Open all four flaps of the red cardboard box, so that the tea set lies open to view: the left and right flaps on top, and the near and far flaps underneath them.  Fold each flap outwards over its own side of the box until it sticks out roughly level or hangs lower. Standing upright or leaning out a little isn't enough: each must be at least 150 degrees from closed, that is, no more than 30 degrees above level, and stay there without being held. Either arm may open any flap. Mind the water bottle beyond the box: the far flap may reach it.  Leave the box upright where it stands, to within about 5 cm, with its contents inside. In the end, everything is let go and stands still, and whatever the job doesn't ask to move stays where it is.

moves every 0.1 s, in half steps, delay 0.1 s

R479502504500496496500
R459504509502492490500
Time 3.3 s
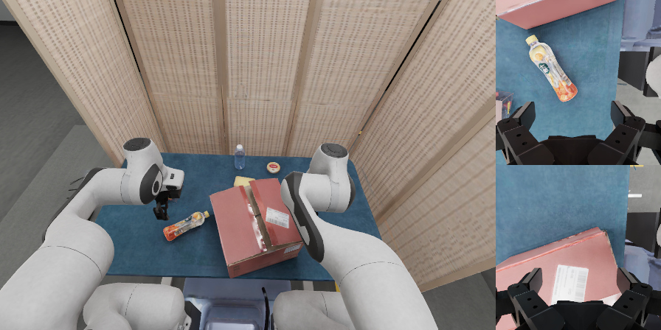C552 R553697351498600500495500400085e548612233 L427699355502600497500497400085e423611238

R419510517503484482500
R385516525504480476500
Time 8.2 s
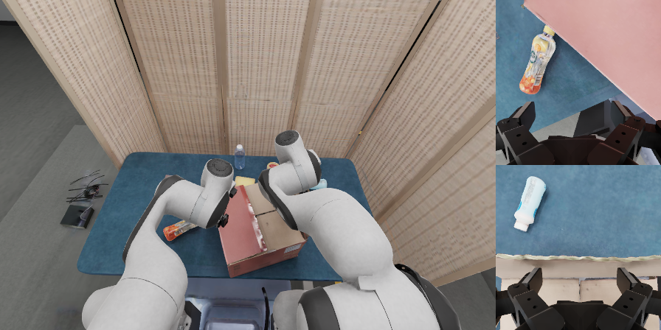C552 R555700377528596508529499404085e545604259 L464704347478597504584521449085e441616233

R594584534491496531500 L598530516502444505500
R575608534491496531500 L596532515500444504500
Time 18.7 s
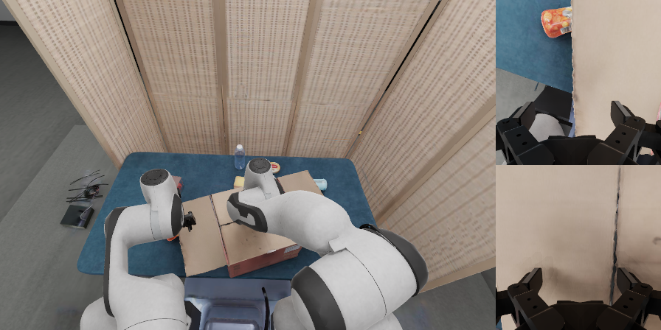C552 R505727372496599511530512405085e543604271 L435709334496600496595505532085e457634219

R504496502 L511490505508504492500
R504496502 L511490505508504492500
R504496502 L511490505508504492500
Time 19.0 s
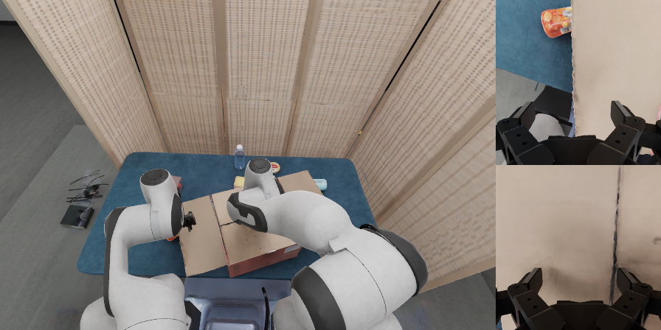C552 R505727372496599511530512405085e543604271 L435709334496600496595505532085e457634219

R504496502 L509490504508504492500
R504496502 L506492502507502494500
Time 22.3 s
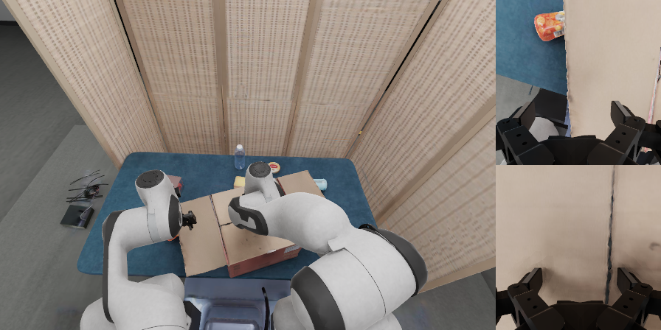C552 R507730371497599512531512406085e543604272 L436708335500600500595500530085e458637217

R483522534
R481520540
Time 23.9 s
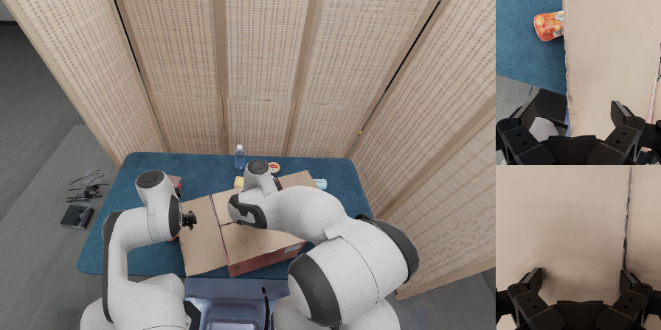C552 R506731374498599511531511406085e542604276 L437708335500600500595500530085e458637217

R488508519
R490504518
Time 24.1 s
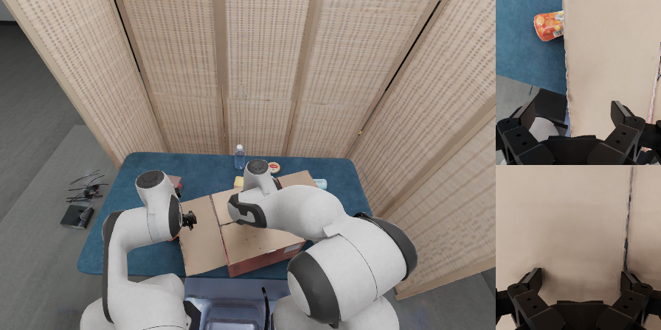C552 R505732374498599511531511406085e542604277 L437708335500600500595500530085e458637217

R492504514
R493504512
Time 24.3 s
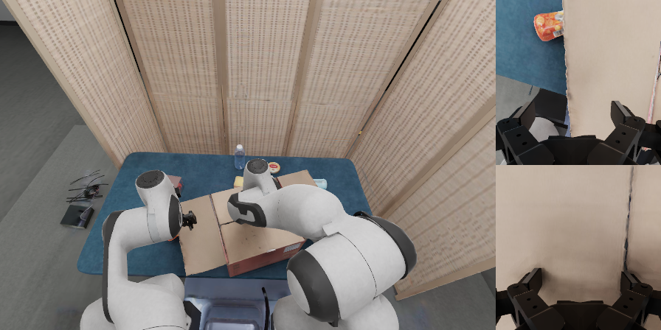C552 R505732375497599511531511406085e542604278 L437708335500600500595500530085e458637217

R493504512
R493504512
R493504512
R493504512
R493504512
R493504512
R493504512
R493504512
R493504512
R492500514
R492494514
R491488516
R491482516
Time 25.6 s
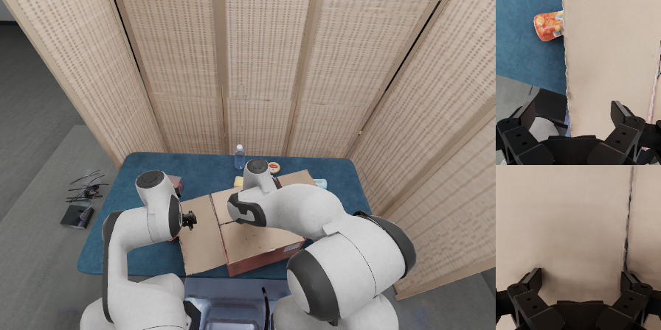C552 R505732375497599511531511406085e542604278 L437708335500600500595500530085e458637217

R491474516503500503500
R492466514506500502500
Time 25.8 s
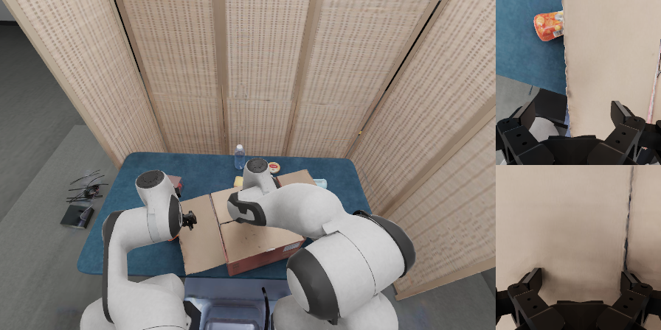C552 R505731376497599511531511406085e542604279 L437708335500600500595500530085e458637217

R492452514511500505500 Le514506504
R494442515517500507500 Le515506504
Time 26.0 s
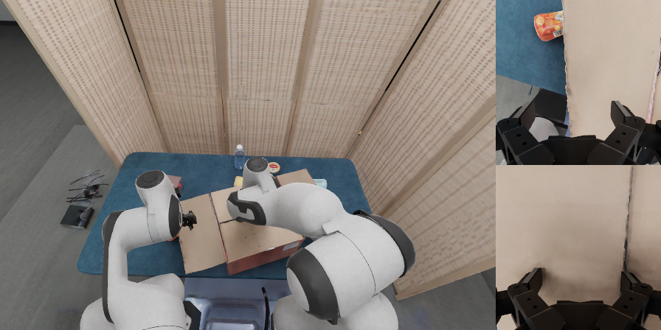C552 R504731376497599511531512406085e542604279 L437708335500600500595500530085e458637217

R494416515528500510500
R494394515539500515500
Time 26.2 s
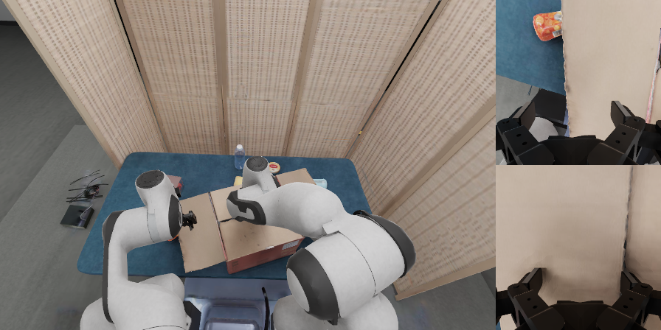C552 R504729378496599514531514406085e542604278 L437708335500600501595500530085e458637217

R493372517548498516500
R494362513551498518500
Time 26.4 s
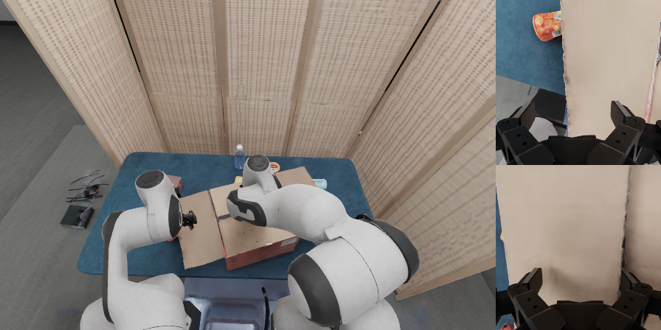C552 R502723382493597522530523407085e542604275 L437708335501600501595499530085e458637217

R492366518548498516500 L496500498
R488376528542498514500 L494500498
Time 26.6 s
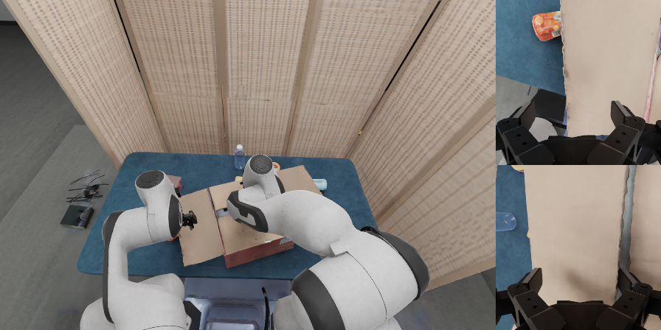C552 R501714386490594534528535411085e543604269 L437708335501600501595499530085e458637217

R481394555526496511500 L497500497e524512506
R475412574508496506500 L497500497e524510506
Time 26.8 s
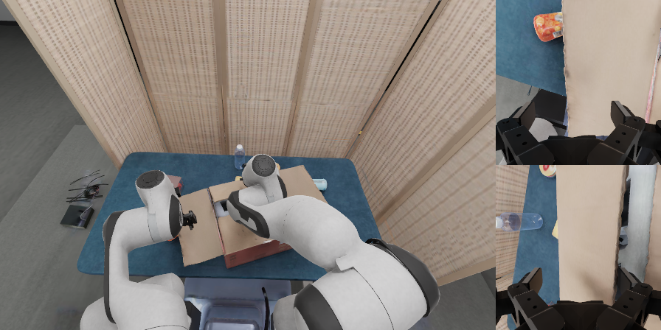C552 R500705390487589544527546415085e544604265 L437708336500600501595500531085e459637217

R467434601497498501500 L498500495
R464456624492498499500 L498498495
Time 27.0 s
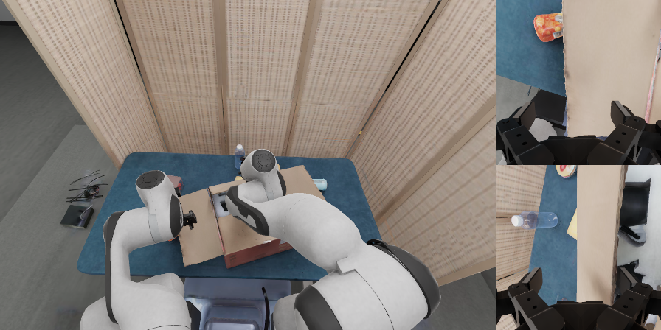C552 R497698395485587548527550417085e543604265 L437708336500600501595500532085e460638217

R460488639488498497500 L500498496
R456514644486498498500 L501498494
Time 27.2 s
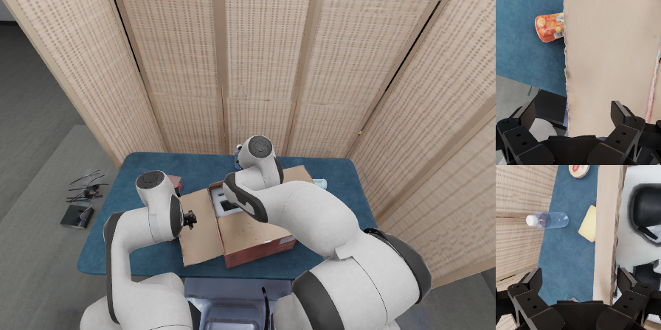C552 R496694401486587548527550418085e543604269 L436708336500600501595500532085e461638217

R453540641486498498500 L501500494
R451552636486500498500 L501500494
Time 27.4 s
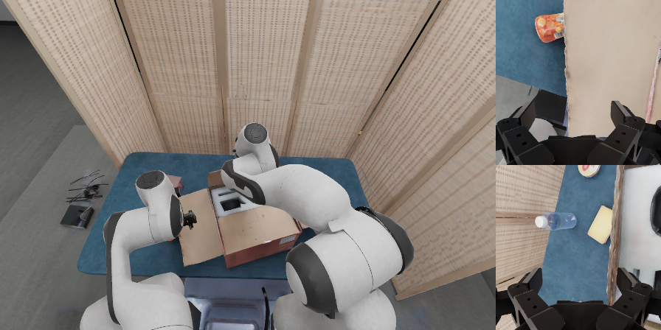C552 R492694415486588545528547416085e542605284 L436708336500600501595500532085e461639217

R454568622486500496500 L500500496e521508507
R455576611486500496500 L500500496e523508508
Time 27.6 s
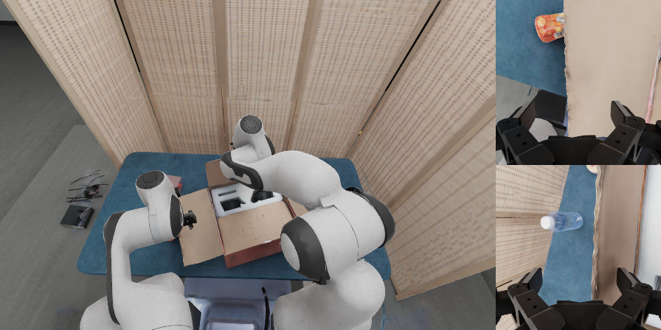C552 R489699425486589543528545415085e541609296 L436708336500600501595500532085e461639217

R461592592488498497500 L500500496
R461602577489498495500 L498498495
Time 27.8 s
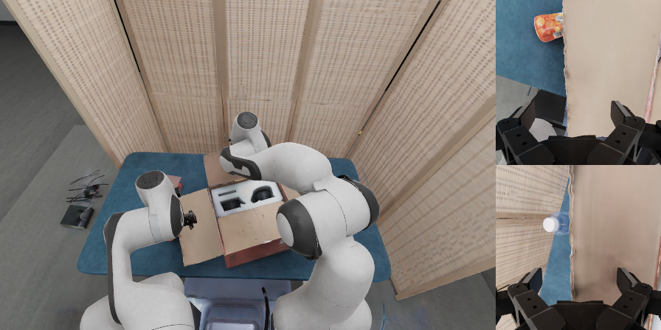C552 R488704432487590541527543414085e541612305 L437708336500600501595500532085e462639217

R469592552492498494500 L512496498496512498500
R474576535493498495500 L525496502495520496500
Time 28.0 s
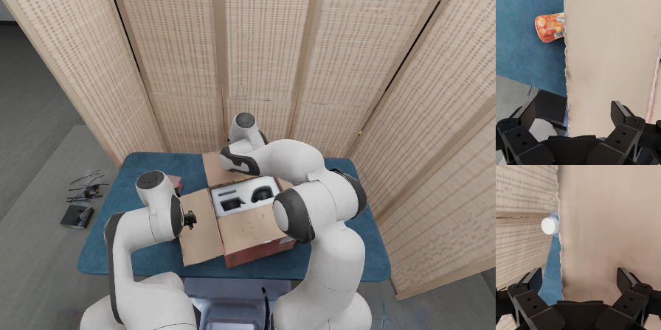C552 R485712439486591538527541413085e540618315 L436708336500600501595500532085e463639218

R500500496492498492500 L548494510494534493500
R526428465491498492500 L567492516491544492500
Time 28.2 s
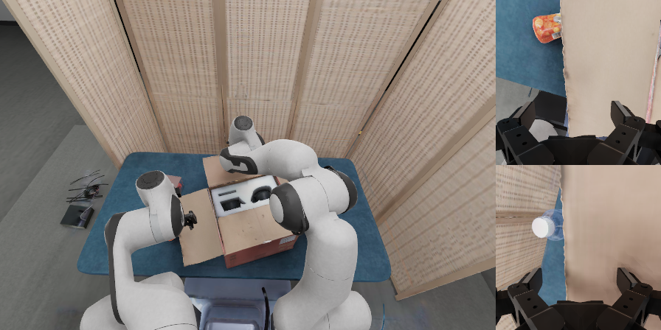C552 R484721443487592536527538412085e539624322 L437708336500600502596500529085e463640218

R564384438489498491500 L585494521489552489500e466434540
R593364416485496489500 L596496526486556487500e457416554
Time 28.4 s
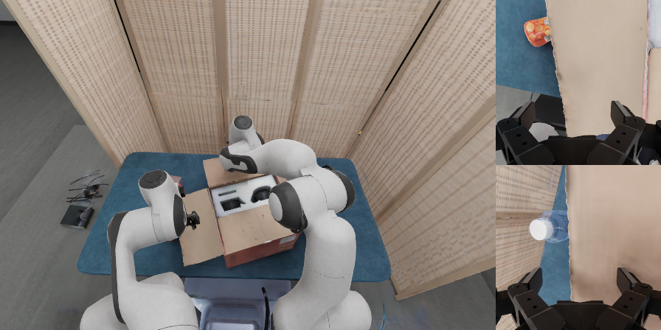C552 R485722444488593534527536411085e539624322 L440707337501600502598499518085e462639218

R618374398484496491500 L597500526483558484500
R630394384482494492500 L597504528483558484500
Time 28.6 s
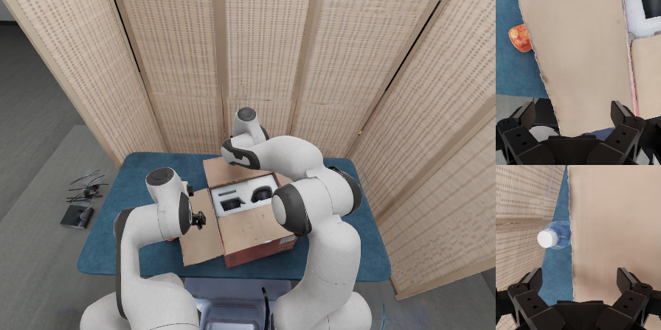C552 R492713442490594531527533410085e541621318 L446707338503600501600497505085e460636219

R634420375481494494500 L597506533483558484500
R635438373481494494500 L596510535483558484500
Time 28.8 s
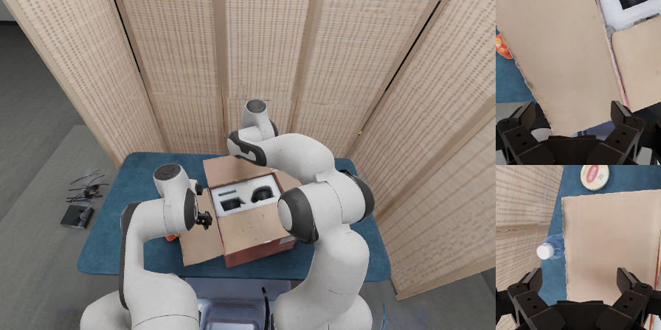C552 R502705438492596528527529408085e543616312 L452707339505600498600495492085e458632222

R632448374483494495500 L597512537485558485500
R633452378482494497500 L597514537486558483500
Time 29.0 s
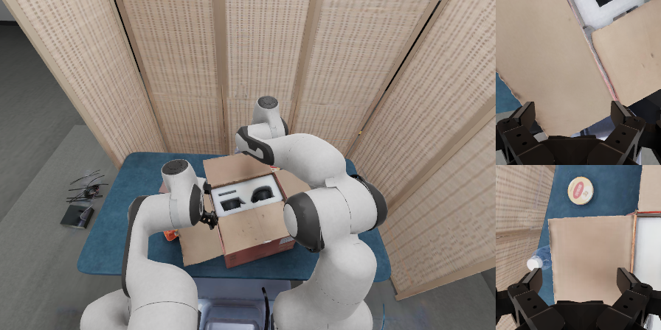C552 R513702433493597524528525407085e546613306 L457707341507600495597492479085e456627226

R633454378482494497500 L598516535486558483500
R634456381482494497500 L598518535486558483500
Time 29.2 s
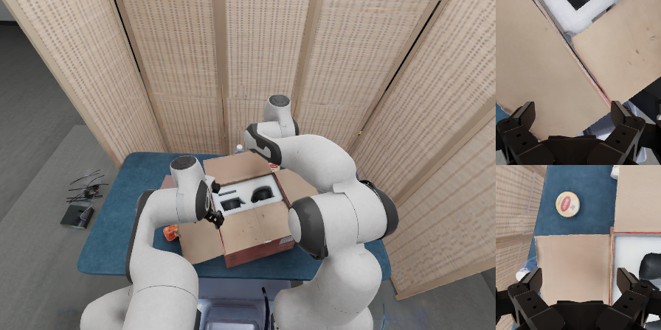C552 R521700429495598521528522407085e547611303 L462708343508599493595490469085e454623229

R630458384484494497500 L598520535486558483500
R627460387483494499500 L596522535486558483500
